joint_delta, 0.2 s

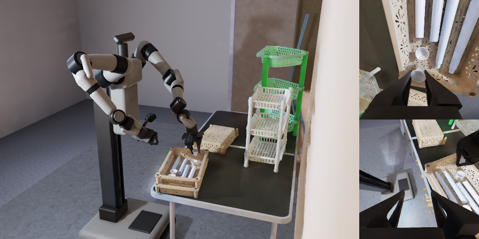R joints -33 109 -70 -126 31 -22 -36, 258 -241 162, 20 70 -68, 96 -28 0, 60. L joints -54 -23 -72 -54 2 72 -41, 461 -168 107, 19 0 -98, -97 -13 -18, 30. Camera 918 -1653 842, -32 88 -34, 94 34 0

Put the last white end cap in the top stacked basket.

R498496502495504494500499 L538480499548478470514470
